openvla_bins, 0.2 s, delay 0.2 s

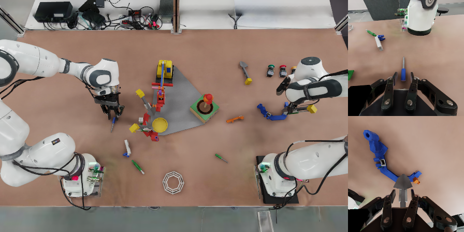R 692 -44 1049, 29 56 78, 67 -70 26, 48. L -370 13 1101, -10 87 47, -99 -14 5, 40. Camera 1058, 0 -34 -94

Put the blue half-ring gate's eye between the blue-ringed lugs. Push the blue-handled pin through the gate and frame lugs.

128 128 128 128 128 128 146 128 128 128 128 128 128 121
